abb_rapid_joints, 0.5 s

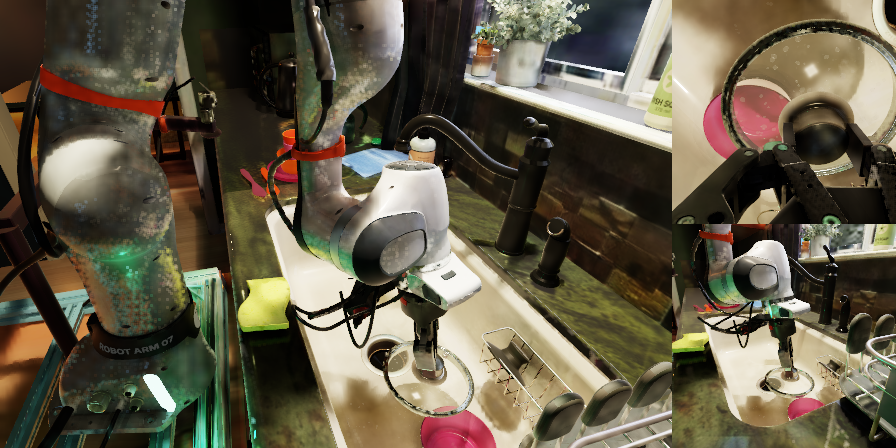R joints 22 20 -30 -156 -29 185 51, 412 -56 -73, 14 -15 -98, 50 87 -6, 43. Camera 163 -428 454, 19 83 -52, 97 -23 0
MoveAbsJ [21.7,20.3,-29.9,-156.3,-28.6,184.7,51.4], vmax, fine, tool0;
g_MoveTo 42.7;

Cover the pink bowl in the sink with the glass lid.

MoveAbsJ [14.5,23.9,-30.8,-154.5,-29.7,190.9,48.4], vmax, fine, tool0;
g_MoveTo 3.1;
